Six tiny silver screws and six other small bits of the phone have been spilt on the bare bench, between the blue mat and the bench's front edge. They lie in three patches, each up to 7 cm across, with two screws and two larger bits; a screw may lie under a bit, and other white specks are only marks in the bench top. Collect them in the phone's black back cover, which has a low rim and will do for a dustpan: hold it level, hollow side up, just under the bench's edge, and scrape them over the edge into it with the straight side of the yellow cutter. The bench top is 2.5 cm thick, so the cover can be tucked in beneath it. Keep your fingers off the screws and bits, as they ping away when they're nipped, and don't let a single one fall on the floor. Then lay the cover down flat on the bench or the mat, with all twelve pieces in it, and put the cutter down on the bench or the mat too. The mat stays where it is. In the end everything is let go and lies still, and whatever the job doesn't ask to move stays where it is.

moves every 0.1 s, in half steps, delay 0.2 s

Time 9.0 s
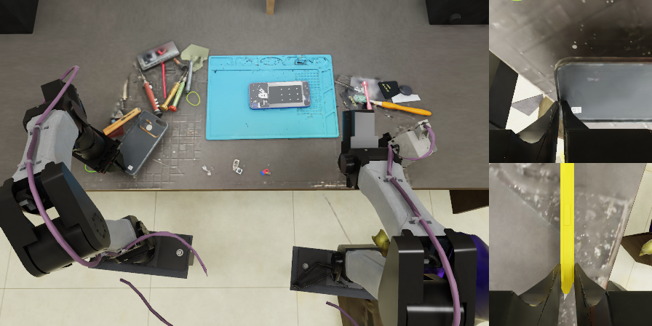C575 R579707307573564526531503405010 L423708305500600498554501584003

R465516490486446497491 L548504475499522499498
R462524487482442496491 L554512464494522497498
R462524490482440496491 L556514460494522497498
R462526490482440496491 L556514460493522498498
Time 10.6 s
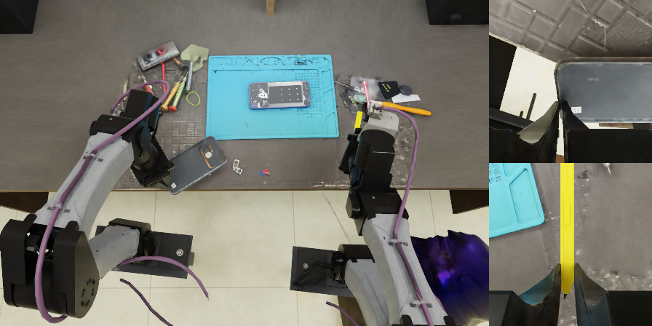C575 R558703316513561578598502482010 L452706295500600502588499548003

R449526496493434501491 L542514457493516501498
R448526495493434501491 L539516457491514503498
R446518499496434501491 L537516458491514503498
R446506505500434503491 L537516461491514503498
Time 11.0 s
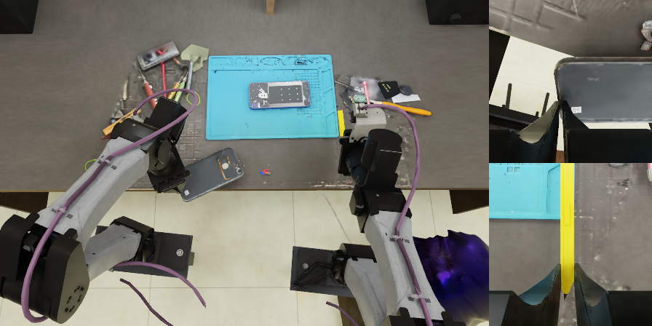C575 R553705316492564577600501510010 L460706291500600502593499537003

R449500508503434503491 L537516461493516504498
R449500505503434503491 L540516464493516504498
R448502504501434504491 L541514468493516504498
R449502505501434504491 L543514472494516503498
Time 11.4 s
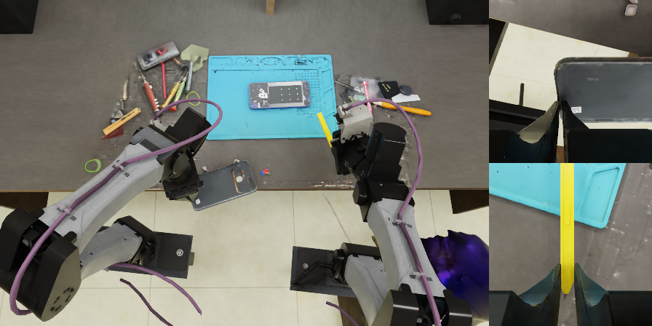C575 R547706317470564570593501538010 L467706286500600501597500525003

R450500506504436504491 L548512478497516500498
R452500505506436506491 L550514479500516500498
R452500502506436506491 L551516478499516501498
R452502502507436507491 L548522478499514501498
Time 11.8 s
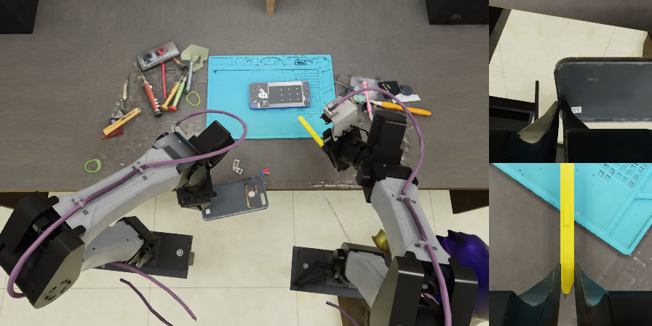C575 R541707318451566557578503563010 L474707282499600500599501514003

R452500505507436507491 L547526482499514501498
R452500505508436509491 L540532484499512501498
R450500506508436509491 L536536485499510501498
R448500506510436510491 L528540486497508503498
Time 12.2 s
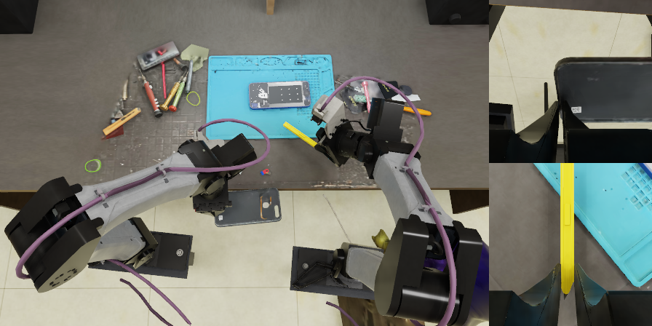C575 R537707318437567540558505582010 L481711279499600500600501504003

R448502506511436509491 L521544488497506503498
R449502505511438511491 L514546489
R449504505511438511491 L507548487
R449516508511446511491 L496550484496502507498
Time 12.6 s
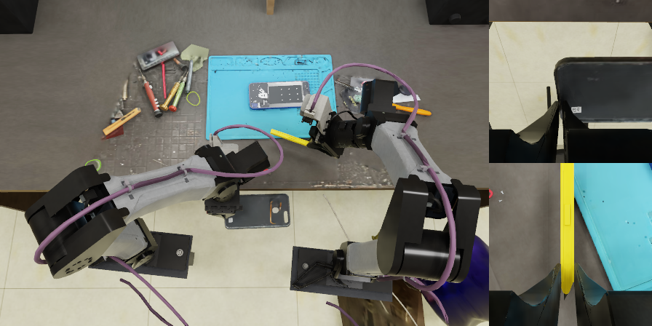C575 R531708319427567516527506596010 L487716280501600501600499500003

R450528509511456511491 L486548480494500508498
R455532502506466511491 L481546477493500510498
R465526484500478508491 L481540477493500510498
R473518476498488507491 L481536477493500510498
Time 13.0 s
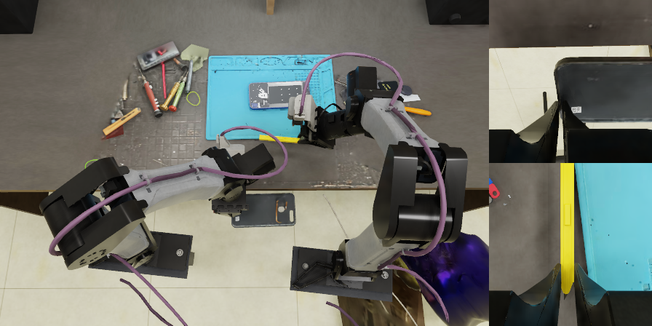C575 R526711321425566504508502600010 L489720281502600502600498500003

R478514471497492506491 L478534477494500508498
R482518464494496506491 L478532477494500508498
R484518460494496503491 L478532477494500508498
R485516462494498503491 L479532478494502508498
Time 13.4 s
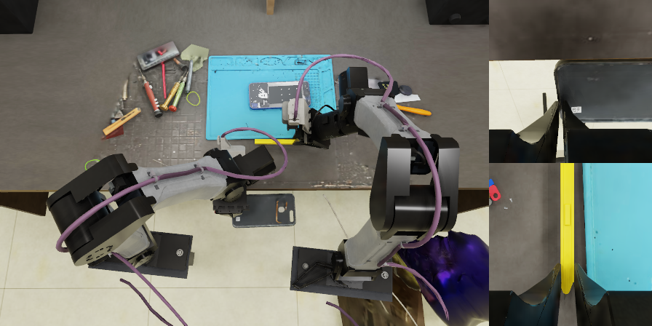C575 R524713321425566502503501600010 L489722281502600502600498500003

R485514462 L478532477493502510498
R488512467494498503491 L478528477493502510498
R489510469491498503491 L478526477494502508498
R490508473491498503491 L481522477494502508498
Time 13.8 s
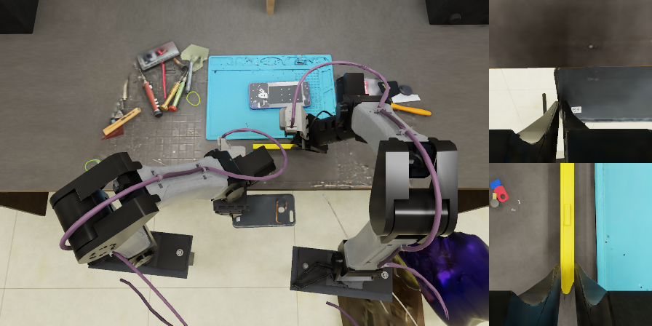C575 R524714318425566502502500600010 L489723281501600501600499500003

R490508476493500504491 L478522477494502508498
R490506476493500504491 L478522477494500508498
R489506474493500504491 L482518481496500507498
R492504480494498503491 L492510489
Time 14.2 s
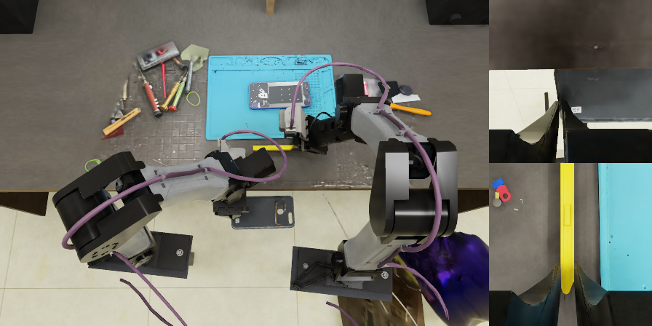C575 R524715317426567501502500600011 L488725279499600500600501499003

R492500489 L499504496
R494498494
R496498496
R497498497
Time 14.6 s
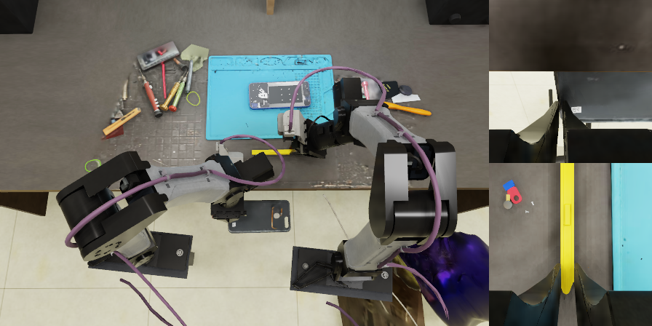C575 R523716315426567500501502600011 L487726278498600499600502499003

hold
hold
hold
hold
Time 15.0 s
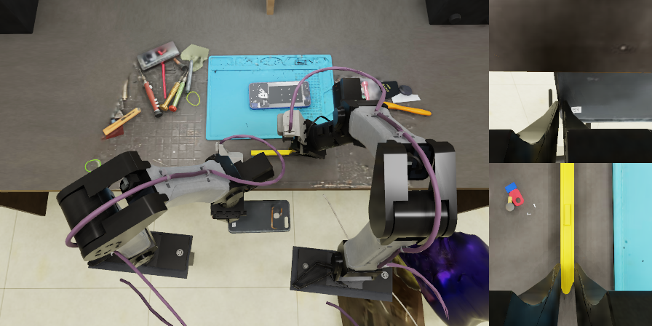C575 R522715315425566499501502600011 L487726278498600499600502499003

hold
R494508491 L500500506500486500498
R489516483500500497491 L503500511499474499498
R490520476 L505500517500462500498
R495518477499502496491 L505500520500456500498
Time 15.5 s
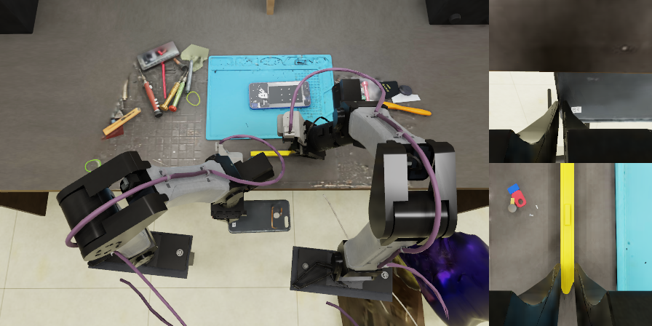C575 R521716314425566499501502600011 L487726278498600499600502503003

R502514470500504494491 L507500524499452499498
R505512459497502494491 L507498527499450499498
R506510452496502493491 L507498521499464499498
R508510456497502491491 L507498513500478497498
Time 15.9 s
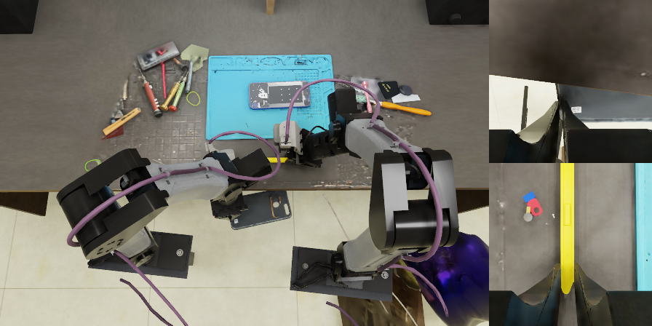C575 R520717309424565500501502600011 L487726280497600499597503524003

R508510456497502491491 L507496510500488497498
R509510461500502492491 L506496509500492497498
R509510463500502492491 L504496507500494497498
R508510465500502492491 L504496507
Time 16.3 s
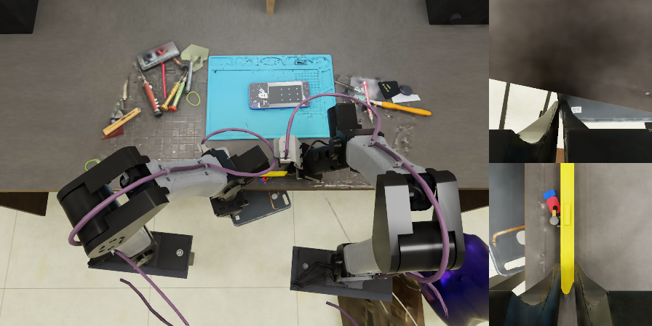C575 R520717300424565499501503600011 L487727281497600499595503531003

R509510466500502492491 L504496507
R509508469500502492491 L503496506
R509510480499502493491 L504496504
R507506485499502493491 L504496504
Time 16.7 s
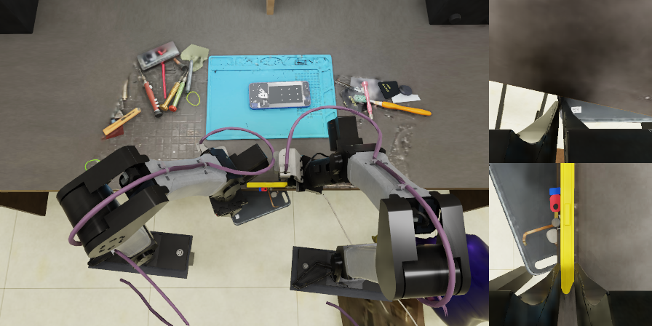C575 R520717294425566499501502600011 L487727282497600498594503533003

R507504485499502493491 L504496501
R507502485499500493491 L504496501
R509504486499502493491 L504496501
R510506485497502494491 L504496501
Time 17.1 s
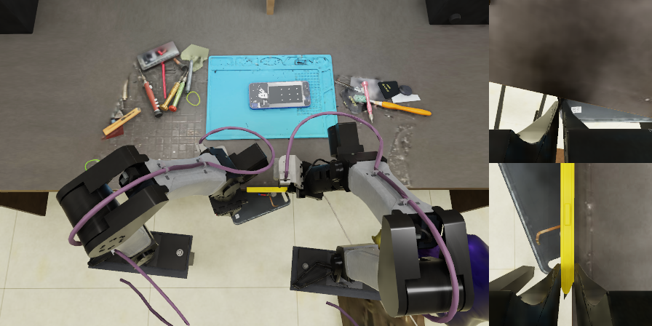C575 R520716292425566501501501600011 L487727282497600498594503533003

R509508483497502494491 L504496501
R509508483496502493491 L504496501
R507508487496502493491 L503496503
R507508493497500494491 L503496503
